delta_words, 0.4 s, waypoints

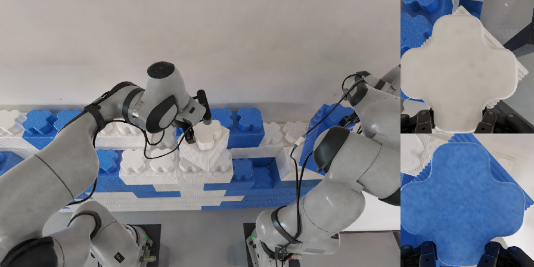R 694 852 546, -1 100 1, 94 0 34, 57. L -19 733 425, 21 98 4, 20 0 -98, 57. Camera 2019, 2 86 51, 100 -2 0

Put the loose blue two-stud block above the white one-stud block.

R right 52 up 6 near 48 tipnear 1 cw 33 close 40 L right 150 down 41 near 40 tipnear 3 ccw 19 tipright 9 close 41
